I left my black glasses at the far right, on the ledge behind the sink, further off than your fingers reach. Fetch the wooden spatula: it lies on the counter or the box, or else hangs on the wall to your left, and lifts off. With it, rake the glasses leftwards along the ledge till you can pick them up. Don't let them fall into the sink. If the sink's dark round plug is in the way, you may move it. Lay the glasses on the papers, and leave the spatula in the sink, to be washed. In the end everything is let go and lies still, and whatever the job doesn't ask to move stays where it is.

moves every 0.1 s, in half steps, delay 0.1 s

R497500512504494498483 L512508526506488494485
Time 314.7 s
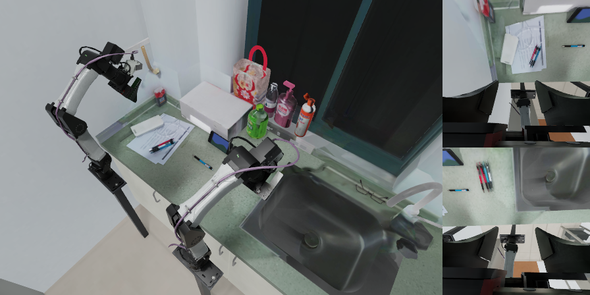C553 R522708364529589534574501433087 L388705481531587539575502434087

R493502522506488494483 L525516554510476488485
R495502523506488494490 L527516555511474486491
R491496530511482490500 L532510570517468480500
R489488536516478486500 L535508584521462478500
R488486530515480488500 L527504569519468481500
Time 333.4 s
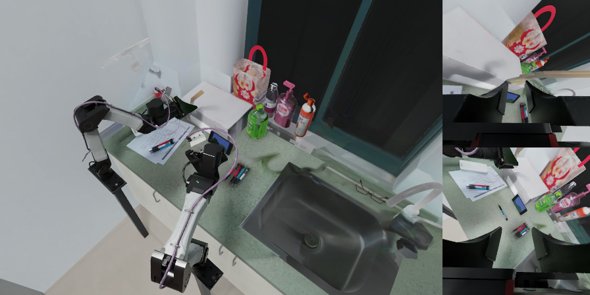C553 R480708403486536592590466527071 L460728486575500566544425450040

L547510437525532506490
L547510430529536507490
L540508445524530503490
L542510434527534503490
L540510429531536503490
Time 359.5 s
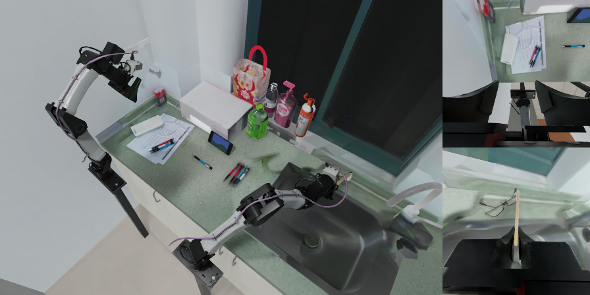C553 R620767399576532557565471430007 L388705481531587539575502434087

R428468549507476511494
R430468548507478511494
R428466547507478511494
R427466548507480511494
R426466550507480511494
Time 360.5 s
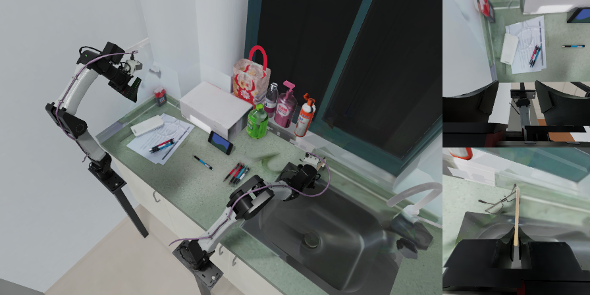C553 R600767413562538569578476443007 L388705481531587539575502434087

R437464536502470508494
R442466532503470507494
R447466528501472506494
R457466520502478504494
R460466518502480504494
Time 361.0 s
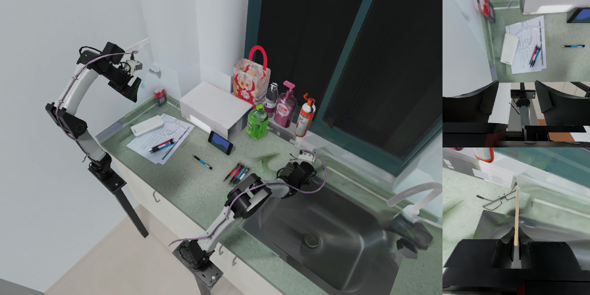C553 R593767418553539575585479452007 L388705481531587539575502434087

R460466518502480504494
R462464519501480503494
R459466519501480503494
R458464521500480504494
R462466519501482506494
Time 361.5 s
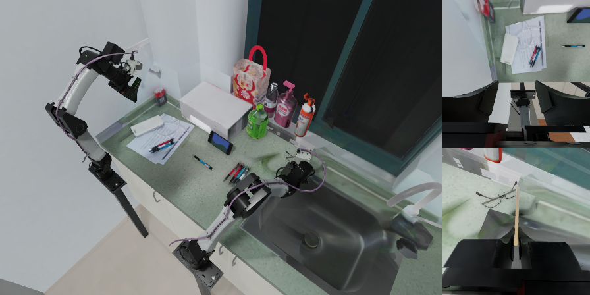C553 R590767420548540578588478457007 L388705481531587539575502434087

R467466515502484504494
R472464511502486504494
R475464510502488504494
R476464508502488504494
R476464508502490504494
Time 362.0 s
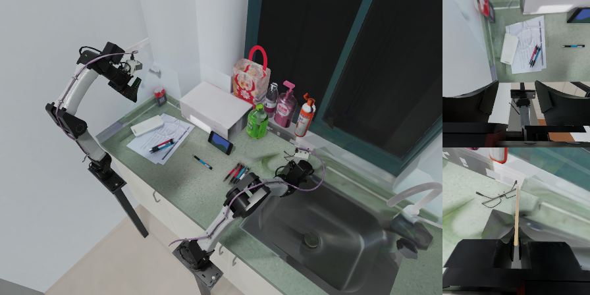C553 R588767421546541579589478460007 L388705481531587539575502434087

R476464508502490504494
R476464508502490504494
R476464508502490504494
R477464507502490504494
R481468507503490502494
R491470506504494500494
R500474504504496498494
R503474502505498496494
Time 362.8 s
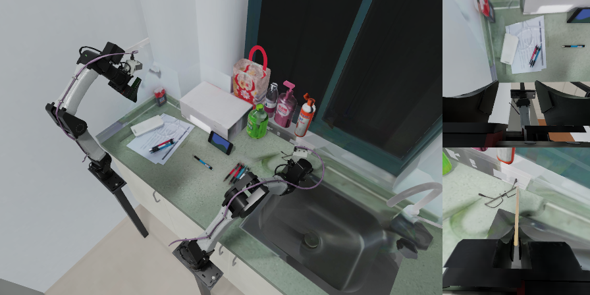C553 R585766422541543580591481463007 L388705481531587539575502434087

R505472503505498496494
R505472503505498496494
R505472503506498494494
R505472503506498494494
R505472503505498496494
R505472503506498494494
R505472503506498494494
R513424494511500486494
R521378485517504477494
R531354458518516483494
R541346436516528489494
R545384410511540502494
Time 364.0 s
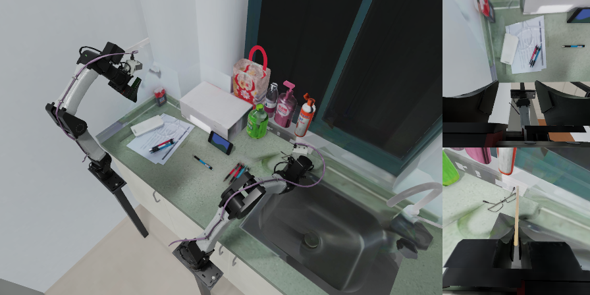C553 R585755421543538582590479463007 L388705481531587539575502434087

R548434393504550517494
R543480387498554529494
R533504388496556536494
R525504390496558536494
R521492388497558531494
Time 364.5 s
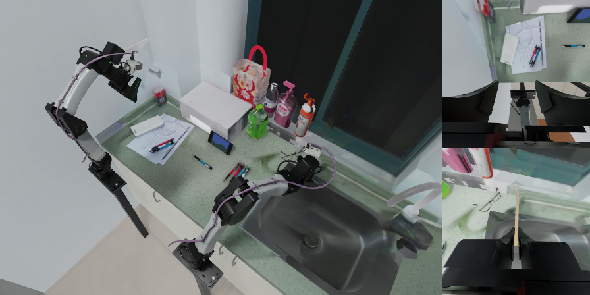C553 R589745406557544570581487442007 L388705481531587539575502434087

R518484389496558528494
R518484386497560527494
R515492386496560526494
R517496388496560526494
R518508393495560523494
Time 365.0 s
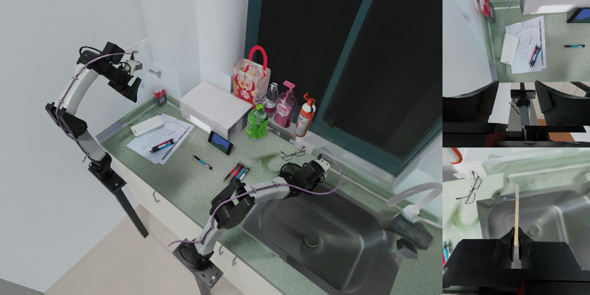C553 R588749388563561549562498422007 L388705481531587539575502434087

R520516397493558522494
R523504422497546512494
R527518439495538511494
R532540449495534511494
R537564453494532513494
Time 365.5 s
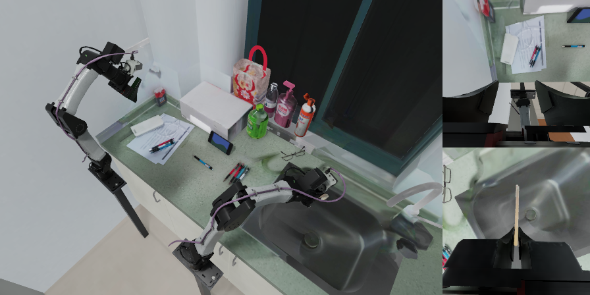C553 R587754375562572530543501410007 L388705481531587539575502434087

R536564459494528510494
R532578464493524512494
R534578472494520510494
R538588477495516508494
R539572480497516505494
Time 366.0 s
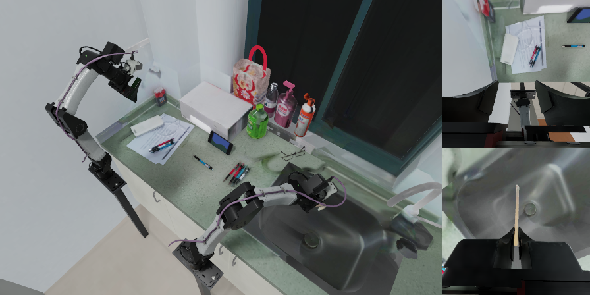C553 R588767372557579523536501407007 L388705481531587539575502434087

R539572480498514503494
R544570483498514499494
R547580485498514499494
R546568484499514497494
R544568483499514497494
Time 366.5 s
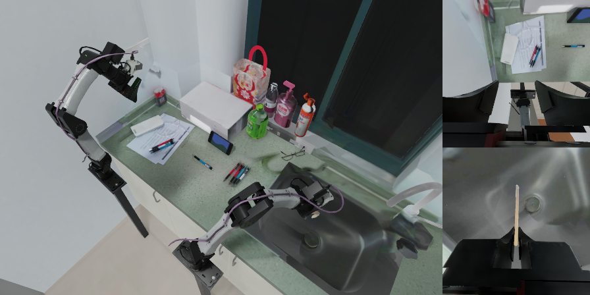C553 R587783372550585519536500407007 L388705481531587539575502434087

R544566483499514497494
R533570481500514496494
R519576477500514496494
R504576472502512494494
R490584468500512496494
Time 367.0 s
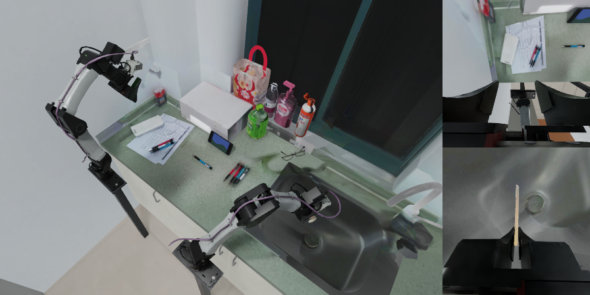C553 R587795371548586518535500406007 L388705481531587539575502434087

R484588466500512496494
R478592464499512497494
R481578467499512502494
R478580467498512503494
R478582467497512505494
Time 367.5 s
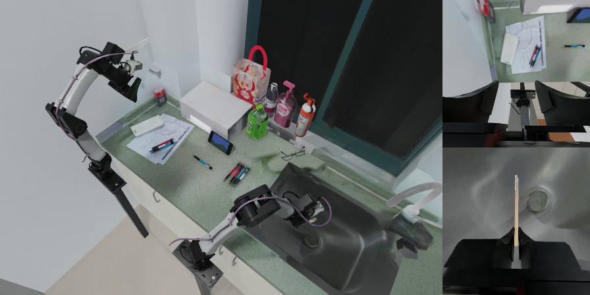C553 R584803370552583520535501406007 L388705481531587539575502434087

R472590466496512507494
R474584467495512508494
R474582467494512510494
R475578468494510510494
R474578467494510510494
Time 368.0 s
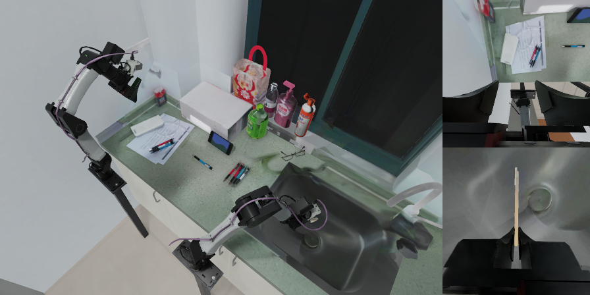C553 R582808369554582521534501406007 L388705481531587539575502434087

R472578466493510512494
R472578466493510512494
R469578466493510512494
R468576465493510512494
R468572465491510514494
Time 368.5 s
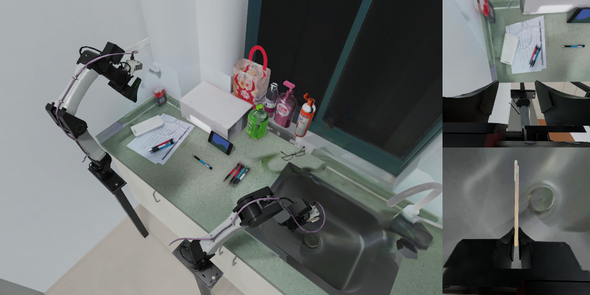C553 R582812369555581521534501406007 L388705481531587539575502434087

R470568465491510514494
R472564466491510514494
R471562467491510514494
R471560467491510514494
R472560466491510514494
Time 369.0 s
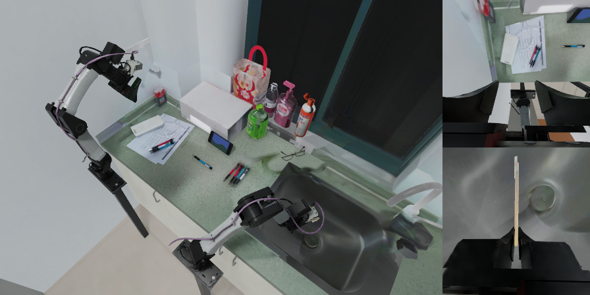C553 R581813369554581521534501406007 L388705481531587539575502434087

R472560466491510514494
R472560466491510514494
R473560468491510514494
R471560467491510514494
R473554468491510514494
R477544469493510512494
R479542470494510510494
R479540470494510510494
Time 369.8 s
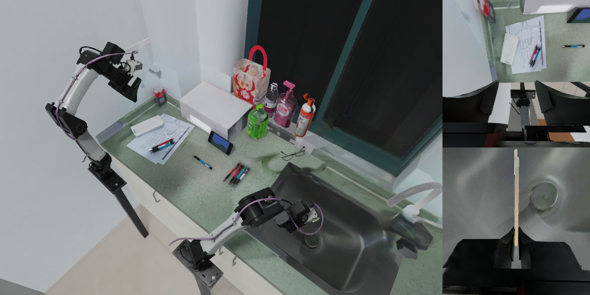C553 R581815368554582521534501406007 L388705481531587539575502434087

R479540470493510512494
R479540470493510512494
R479540470493510512494
R479540470493510512494
R479540470493508512494
R479540470493508512494
R480538471492508509494
R480534471492508509494
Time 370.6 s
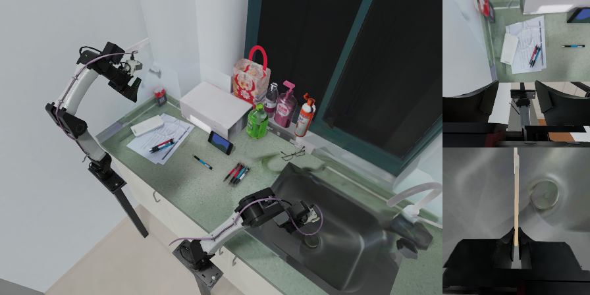C553 R580816368553582520534502406007 L388705481531587539575502434087

R482532472492508509494
R484530473493508507494
R484530473493508507494
R484528473493508507494
R484528473493508507494
R484528473493508507494
R484528473493508507494
R484528473493508507494
R486526474493508507494
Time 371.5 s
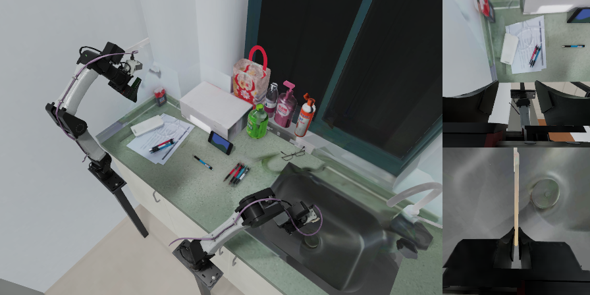C553 R580817368553583520533502406007 L388705481531587539575502434087

R488520478493506507494
R494510484497504505494
R496504488
R496502491
R497502493
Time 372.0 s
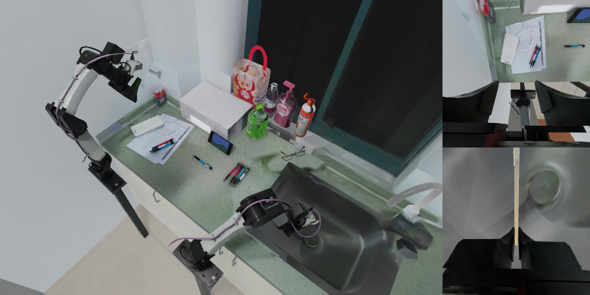C553 R578820366552584517531500405007 L388705481531587539575502434087

R499500494
R499500494
R499500494
R499500494
R499500494
R498500496499500502534
R499498497499500502534
R502496504501498498526
